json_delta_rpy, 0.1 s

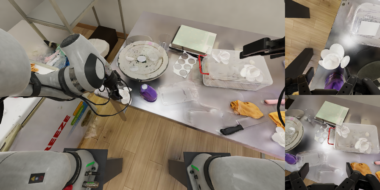R 344 -355 382, 47 1 -88, 0 -100 0, 90. L 360 120 96, 2 -26 -96, 100 5 1, 75. Camera 52 -16 688, 44 3 -90, 3 -100 -2

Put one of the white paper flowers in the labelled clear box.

{"left": {"position": {"x": 0.1, "y": -1.3, "z": -2.7}}}
